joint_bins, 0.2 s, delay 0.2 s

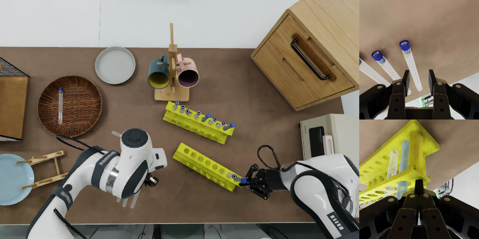R joints 1 -16 0 -150 42 111 50, 341 -224 104, -22 62 -75, -94 -33 1, 0. L joints -12 6 -19 -127 -8 107 8, 350 164 57, -45 7 -89, -49 -86 18, 33. Camera 464 36 897, 16 -3 -99, -1 -100 2

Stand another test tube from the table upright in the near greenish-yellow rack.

128 128 128 128 128 128 128 0 127 132 128 130 131 124 112 95
